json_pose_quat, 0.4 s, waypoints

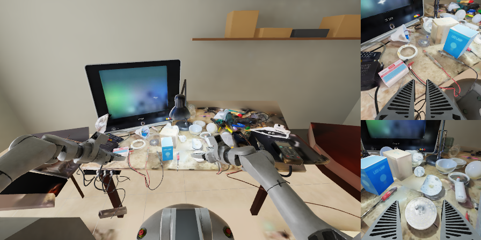R 406 -95 49, 71 42 -56, 50 -87 -1, 103. L 339 340 77, 60 -35 -72, -50 -87 1, 27. Base. Camera -240 25 642, 86 -1 -50, -1 -100 0
{"right": {"position": [0.406, -0.095, 0.049], "rotation": [0.123, -0.854, -0.227, -0.451], "gripper": 0.103}, "left": {"position": [0.339, 0.340, 0.077], "rotation": [0.099, 0.897, -0.237, 0.360], "gripper": 0.027}, "base": [0.000, 0.000, 0.000]}

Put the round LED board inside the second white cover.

{"right": {"position": [0.404, -0.095, 0.023], "rotation": [0.124, -0.854, -0.227, -0.451], "gripper": 0.104}, "left": {"position": [0.339, 0.341, 0.077], "rotation": [0.097, 0.896, -0.240, 0.360], "gripper": 0.028}}
